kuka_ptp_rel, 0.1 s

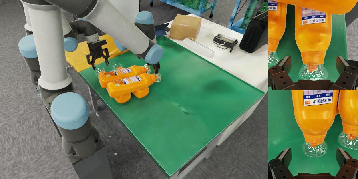R joints -177 -80 126 -148 -93 194, 486 -102 183, 21 -4 -98, 20 98 0, 74. L joints -203 -80 154 -173 -110 65, 310 172 100, 0 -37 -93, -100 -1 0, 74. Camera -57 -705 801, 41 59 -70, 82 -57 0

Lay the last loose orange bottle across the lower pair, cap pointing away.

R: PTP_REL {A1 0.00, A2 0.03, A3 0.02, A4 -0.05, A5 0.00, A6 0.00}
R: GRIP(74.2)
L: GRIP(74.2)
